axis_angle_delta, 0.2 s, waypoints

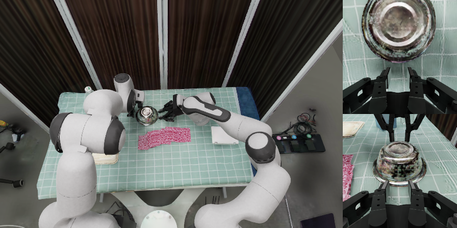R 625 42 20, -7 83 -55, 100 8 -1, 34. L 614 209 31, 0 -2 -100, -100 -7 0, 30. Camera -17 -49 1189, 49 2 -87, 8 -100 2

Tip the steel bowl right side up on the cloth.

right position: 0.1 0.1 -0.3; rotation: 0.45 -0.21 -0.87 0.1; gripper: 3.4
left position: 0.1 -0.1 -0.6; rotation: -0.89 -0.41 -0.19 0.3; gripper: 3.0
